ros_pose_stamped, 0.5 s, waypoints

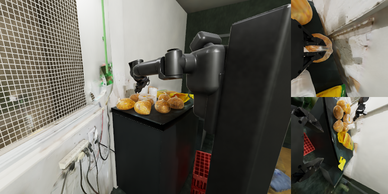R 267 -442 255, 77 29 -57, 36 -93 1, 103. L 747 284 128, 68 19 -71, 26 -96 0, 21. Camera -599 519 416, 94 -23 -25, -24 -97 0
right_pose: {position: {x: 0.2669, y: -0.4415, z: 0.2549}, orientation: {x: -0.870, y: -0.164, z: -0.458, w: 0.082}}
right_gripper: {position: 0.1030}
left_pose: {position: {x: 0.7466, y: 0.2843, z: 0.1280}, orientation: {x: -0.916, y: -0.122, z: -0.378, w: 0.051}}
left_gripper: {position: 0.0209}

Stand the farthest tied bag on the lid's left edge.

left_pose: {position: {x: 0.7858, y: 0.2815, z: 0.1752}, orientation: {x: -0.916, y: -0.120, z: -0.380, w: 0.044}}
left_gripper: {position: 0.0111}
